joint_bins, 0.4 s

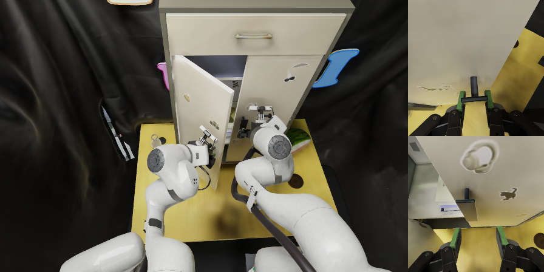R joints 1 -32 13 -156 1 166 11, 502 -200 582, 67 5 -74, 7 -100 0, 56. L joints 26 -57 -59 -149 -88 131 65, 402 -27 558, 49 -48 -73, -70 -71 0, 32. Camera -88 11 1443, 54 -1 -84, 2 -100 3

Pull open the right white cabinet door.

105 155 150 145 117 141 141 157 124 134 167 114 145 89 182 1
